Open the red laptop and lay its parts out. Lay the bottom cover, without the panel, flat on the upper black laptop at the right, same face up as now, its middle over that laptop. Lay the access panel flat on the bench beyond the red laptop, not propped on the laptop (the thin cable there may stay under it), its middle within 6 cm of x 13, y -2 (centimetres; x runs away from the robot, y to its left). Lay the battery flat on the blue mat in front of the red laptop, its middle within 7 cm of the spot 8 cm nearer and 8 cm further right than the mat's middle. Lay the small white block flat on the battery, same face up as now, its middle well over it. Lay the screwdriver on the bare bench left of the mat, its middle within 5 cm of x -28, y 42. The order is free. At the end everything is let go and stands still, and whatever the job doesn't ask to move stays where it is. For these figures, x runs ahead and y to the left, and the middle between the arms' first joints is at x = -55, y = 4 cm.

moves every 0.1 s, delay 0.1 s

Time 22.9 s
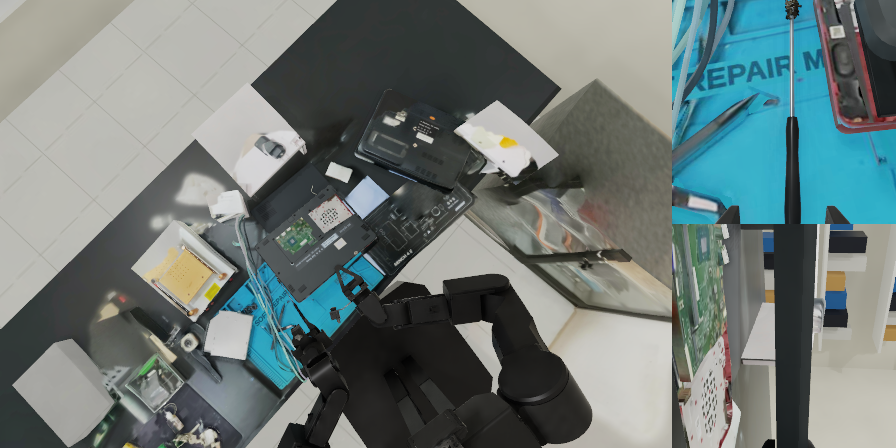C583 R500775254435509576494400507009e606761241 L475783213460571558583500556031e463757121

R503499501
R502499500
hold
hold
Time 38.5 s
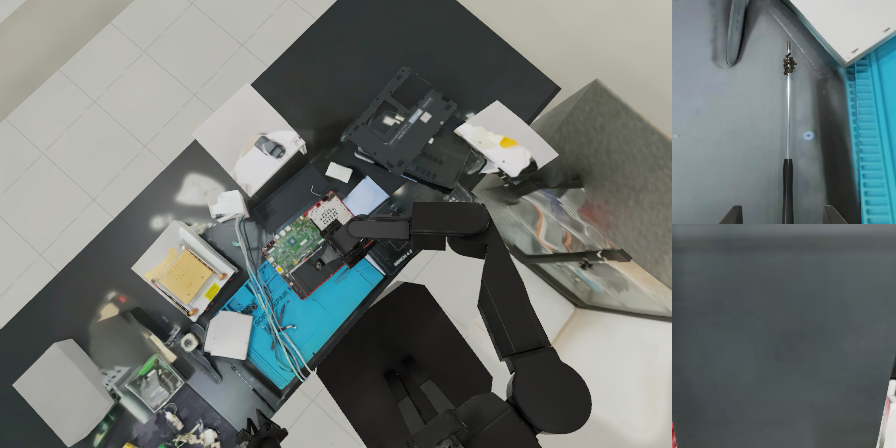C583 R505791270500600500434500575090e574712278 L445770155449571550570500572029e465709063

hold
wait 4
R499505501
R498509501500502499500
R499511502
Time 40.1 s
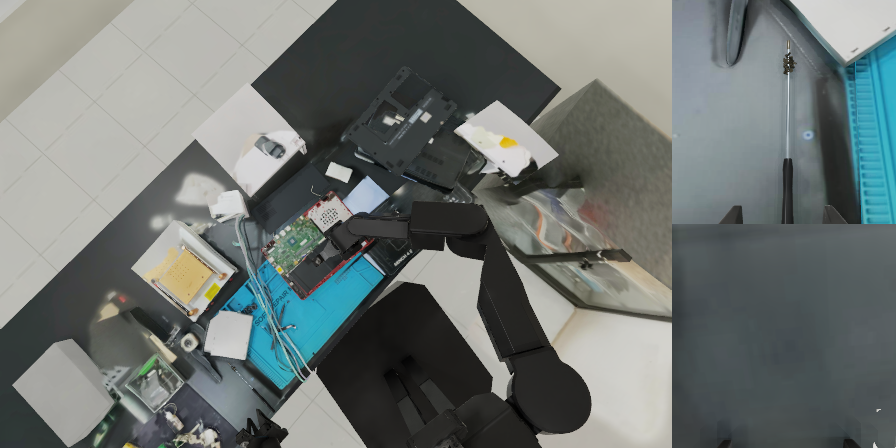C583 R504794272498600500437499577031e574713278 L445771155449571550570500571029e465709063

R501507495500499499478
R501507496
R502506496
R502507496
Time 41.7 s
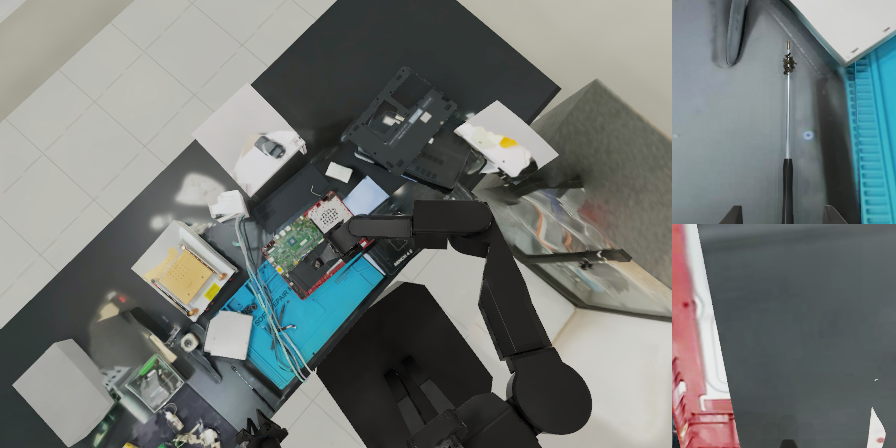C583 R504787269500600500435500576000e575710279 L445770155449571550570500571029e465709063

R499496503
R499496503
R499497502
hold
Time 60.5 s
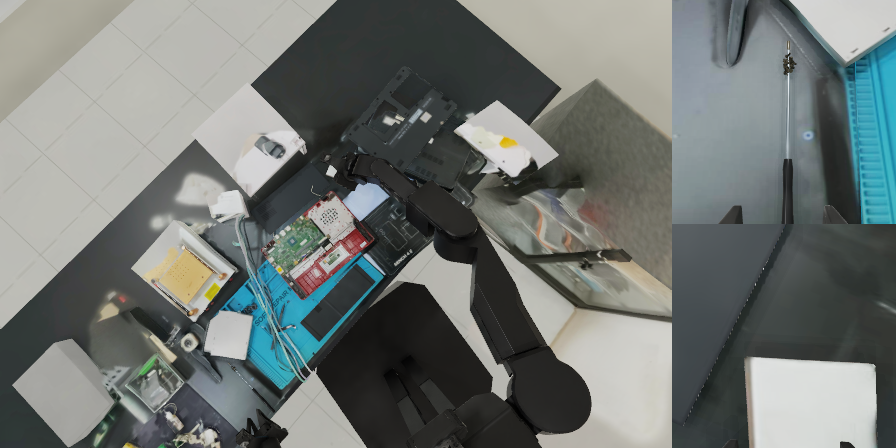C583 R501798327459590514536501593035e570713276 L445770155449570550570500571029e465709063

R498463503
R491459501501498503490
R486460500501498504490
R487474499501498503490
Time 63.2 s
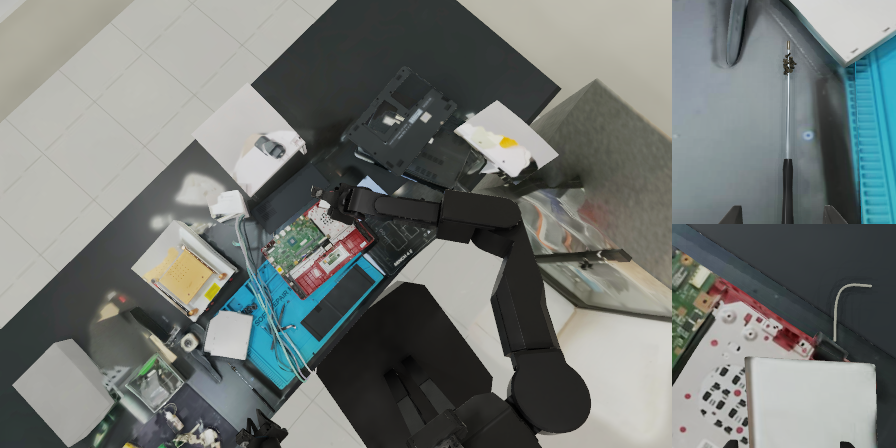C583 R496775296457590512526500597035e591711281 L445770155449570550570500571029e465709063

R504506469499495500490
R506508468499494499490
R509509466500495498490
R508510457499493499490
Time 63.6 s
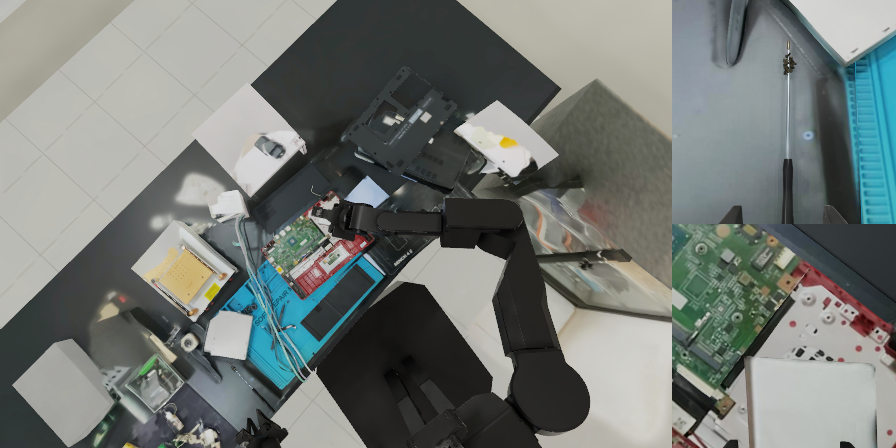C583 R496774285456589509520500598035e593713280 L445770155449570550570500571029e465709063

R506509466498494499490
R507509468499495498490
R507507466500495499490e504515494
R507509455499492499490e503518493
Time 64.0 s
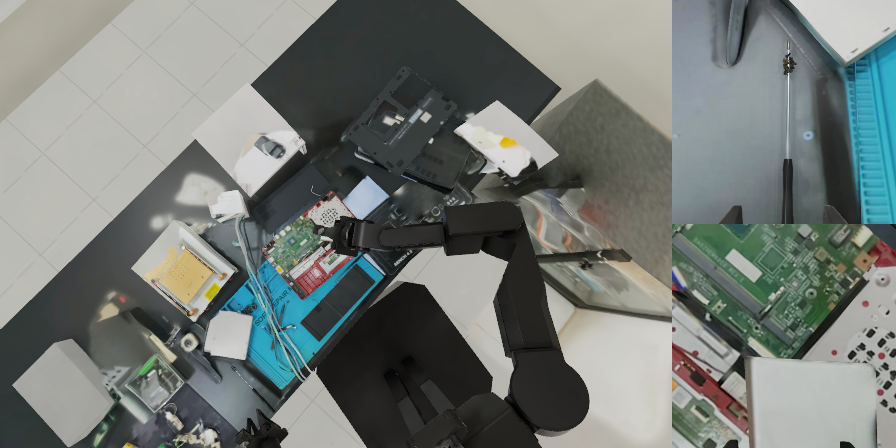C583 R498775273456590507514499599035e594715279 L445770155449570550570500571029e465709063

R505509465497495499490
R502504468499495500490
R503504464500495500490
R503506452498492500490
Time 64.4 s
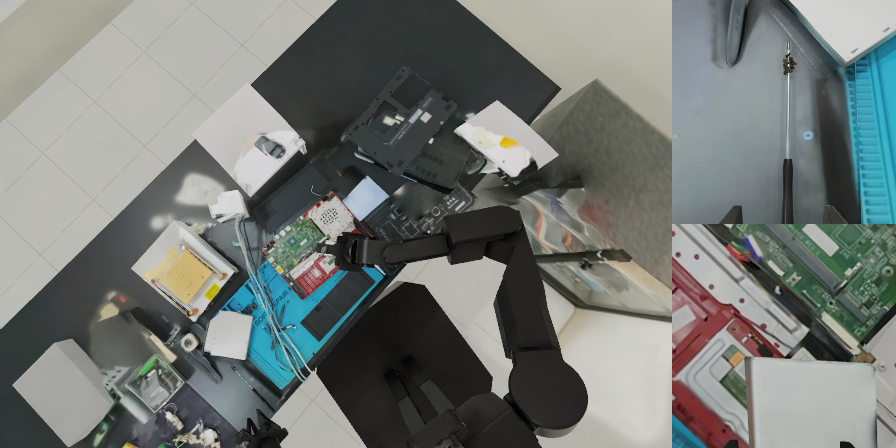C583 R500776263456590505509499600035e595719278 L445770155449570550570500571029e465709063

R502508460497493499490
R501506462498493499490
R502504462500494500490
R503506451498492500490e492520489
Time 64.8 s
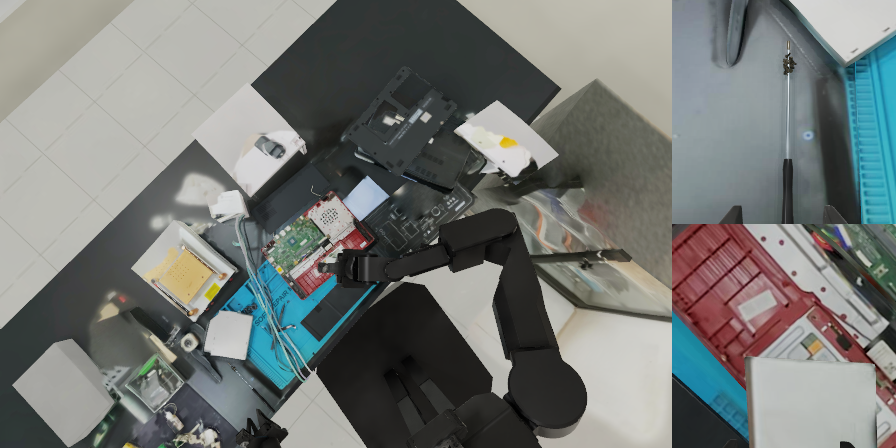C583 R501777251456590502502499600035e594722277 L445770155449570550570500571029e465709063

R502507459497493499490e494519490
R502507462497494500490
R502506463500494500490
R503508456499493499490
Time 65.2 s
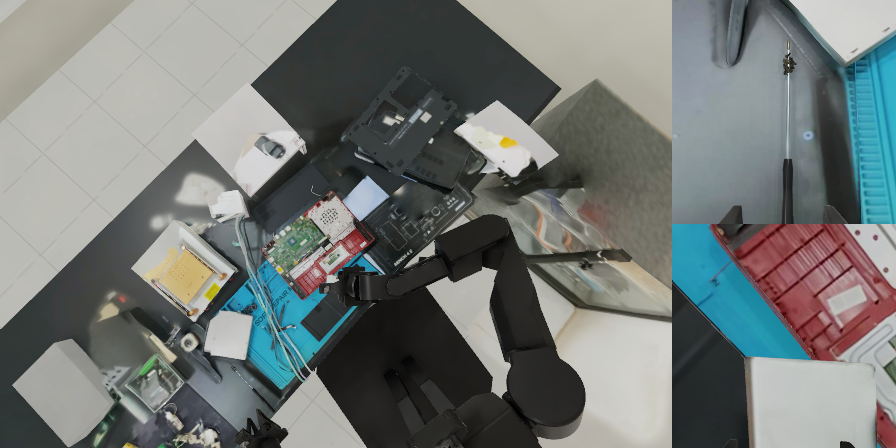C583 R502778239456590499495499600035e591727274 L445770155449570550570500571029e465709063

R503519461497494499490
R502524477498496500490
R503526489
R503524494
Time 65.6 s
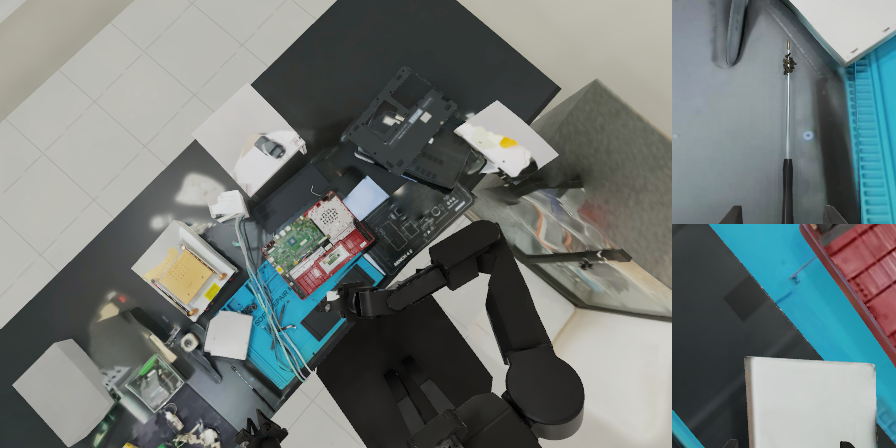C583 R502783229456590495489500599035e589731271 L445770155449570550570500571029e465709063

R501521494
R501518494
R501516494e501512492
R501514493e501511492
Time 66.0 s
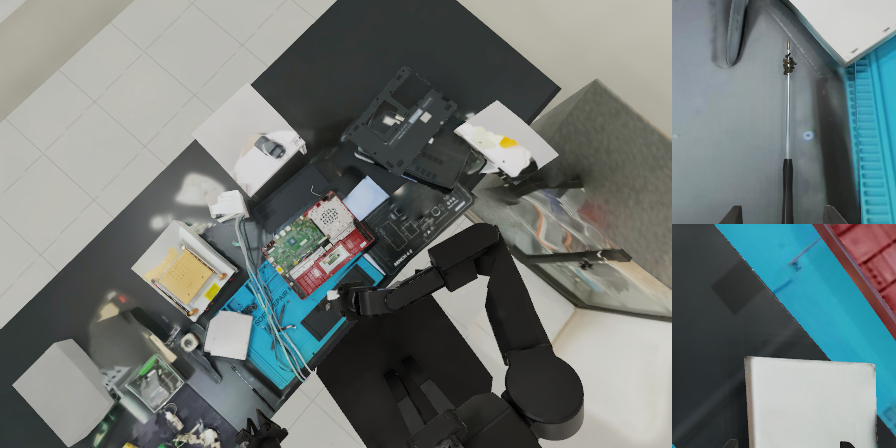C583 R502789229456590496489499599035e589733270 L445770155449570550570500571029e465709063

R501512493
R500510496
R500511496
R501512495
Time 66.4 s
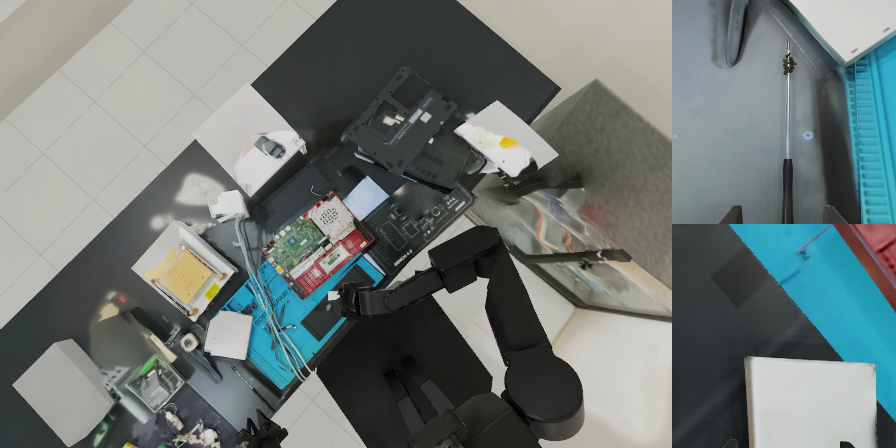C583 R503791229457590495489500599035e589735269 L445770155449570550570500571029e465709063

R501510494
R500507493
R500505493
R500505493
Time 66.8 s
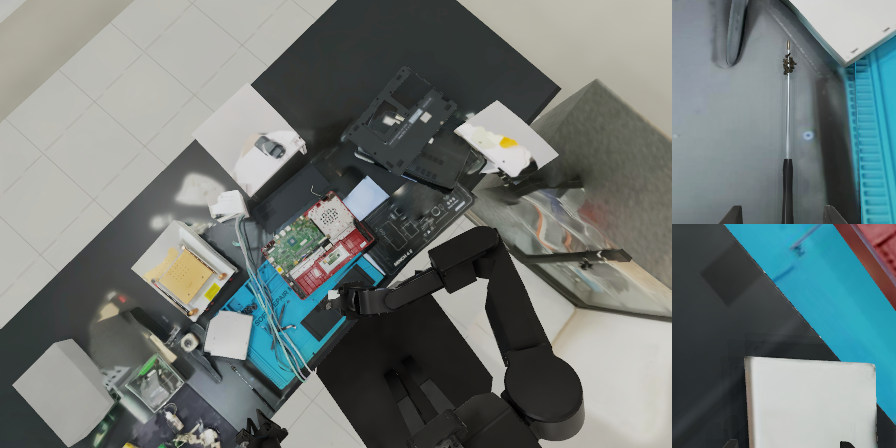C583 R502793229457590496489500599035e590736268 L445770155449570550570500571029e465709063

R500505494
R500505494
R500504495
R501503497
R501502499
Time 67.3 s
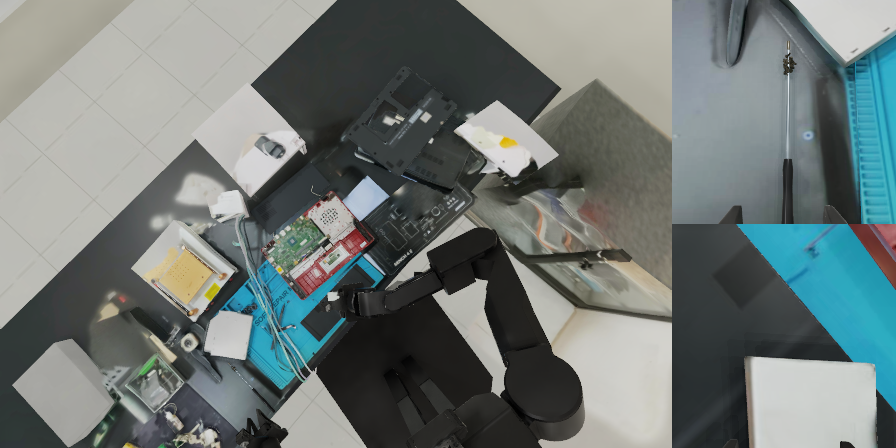C583 R502794228457590495489500599035e589737268 L445770155449570550570500571029e465709063

hold
hold
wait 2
R500500499500500500527
R500500500500500500527
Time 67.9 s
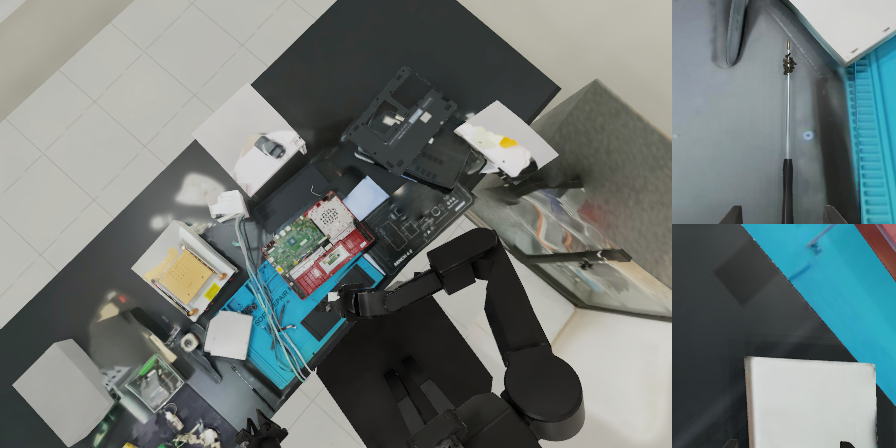C583 R502794227457590495489500599036e589737268 L445770155449570550570500571029e465709063

R500500500500500500523
R500500500500500500505
hold
hold
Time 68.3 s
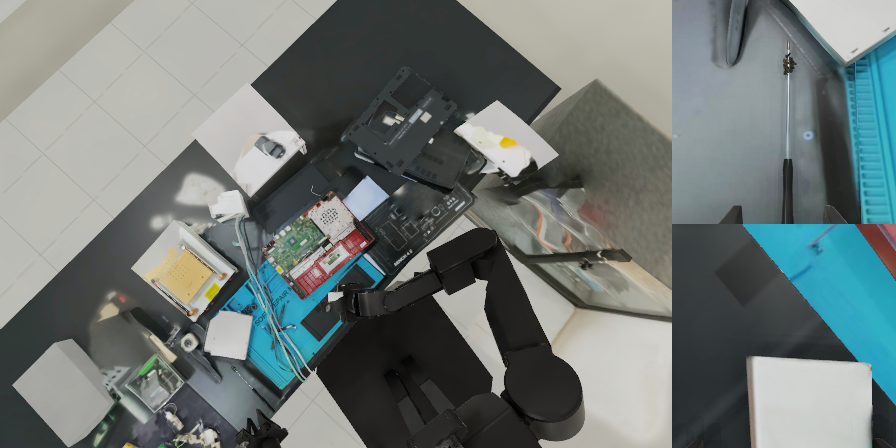C583 R502794227457590495489500599059e589737268 L445770155449570550570500571029e465709063

hold
R500489500
R500479500
R502461503
R505449509
R516449520501500504500
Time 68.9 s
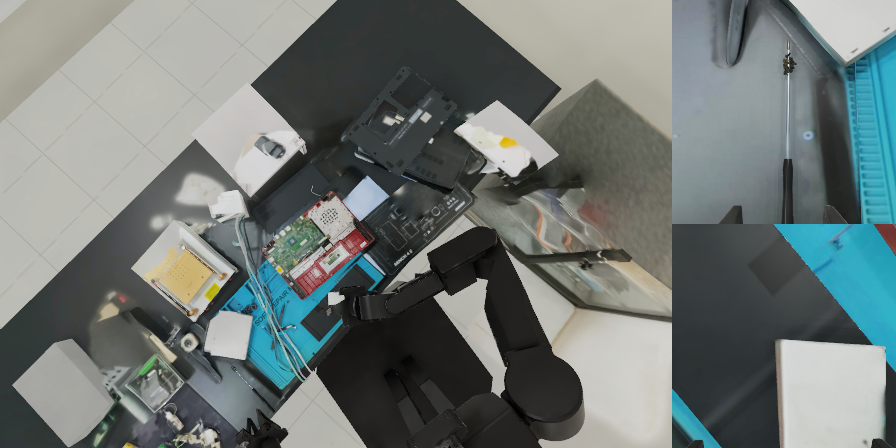C583 R504787225460591493488502599059e590735269 L445770155449570550570500571029e465709063

R528459526
R532471525e542480510
R523477520e533485506
R516482513
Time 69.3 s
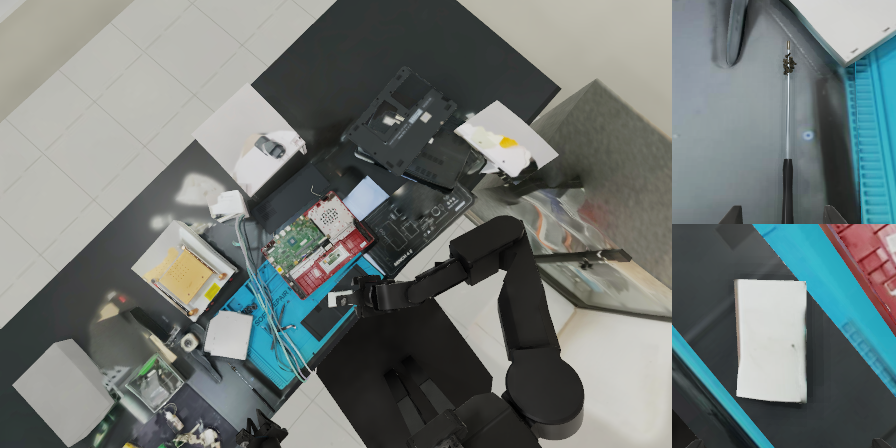C583 R513774234458591495488500599059e601727274 L445770155449570550570500571029e465709063

R515487510
R512488511
R509489509
R508490509
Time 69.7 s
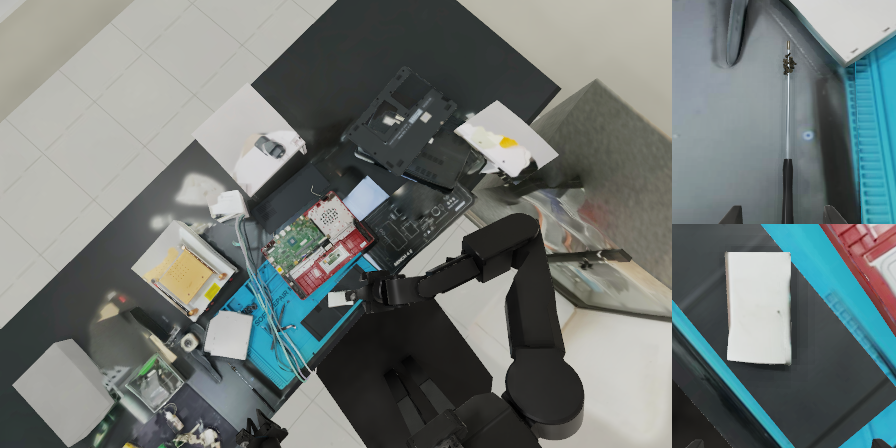C583 R519771236458591494488501599059e608724275 L445770155449570550570500571029e465709063

R507490509
R507489510
R506489509
R506489509
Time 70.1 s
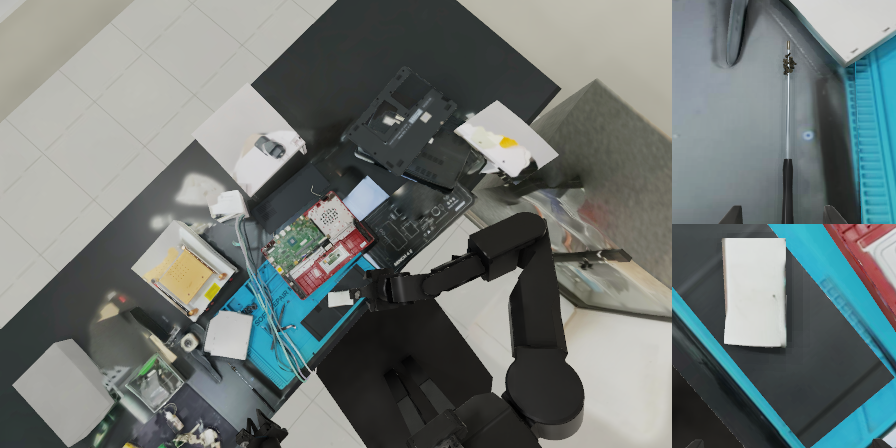C583 R521770238458591493488502599059e611722275 L445770155449570550570500571029e465709063

R505491509
R503492507
R501492506
R501493505
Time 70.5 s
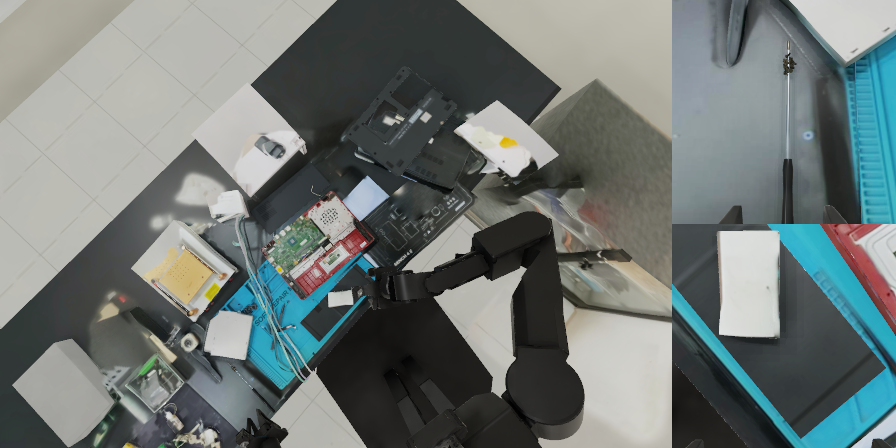C583 R522769239458591493488501599059e613721275 L445770155449570550570500571029e465709063

R501493505
R501493505
R501493505
R500495504
R500498502
hold
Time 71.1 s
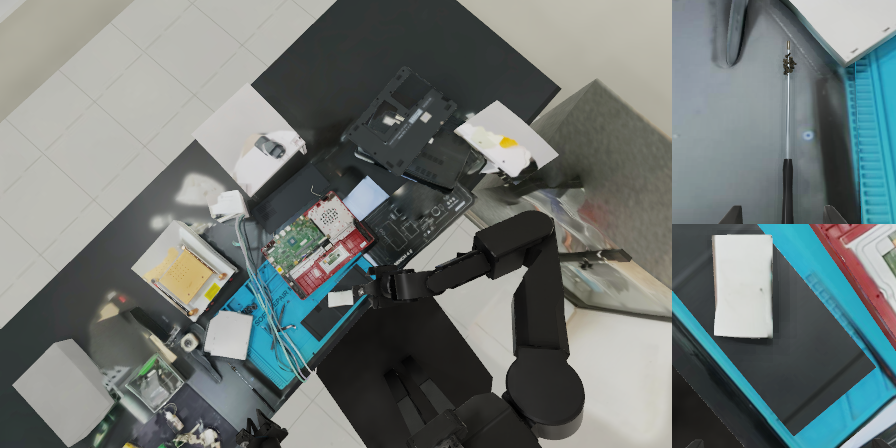C583 R522768240457590494488501599059e613720276 L445770155449570550570500571029e465709063

hold
hold
hold
hold
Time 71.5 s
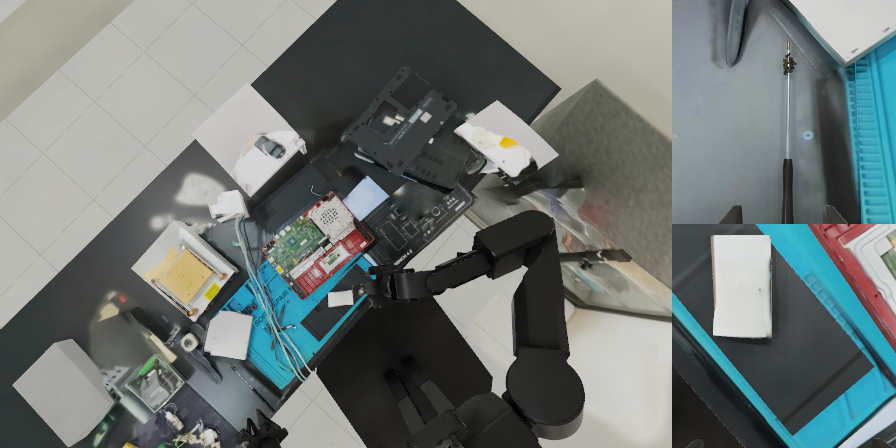C583 R522767240457590494488500599059e613719276 L445770155449570550570500571029e465709063

hold
hold
hold
hold
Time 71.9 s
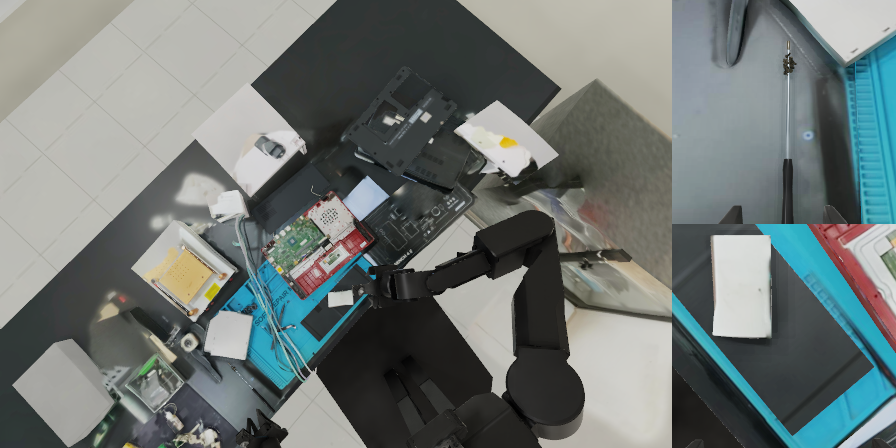C583 R522767240457590494488500599059e613719276 L445770155449570550570500571029e465709063

hold
hold
hold
hold
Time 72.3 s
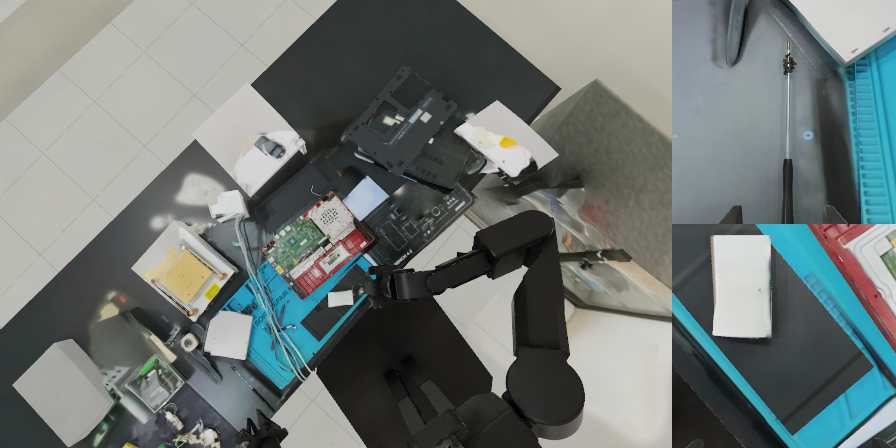C583 R522767240457590494488500599059e613719276 L445770155449570550570500571029e465709063

done
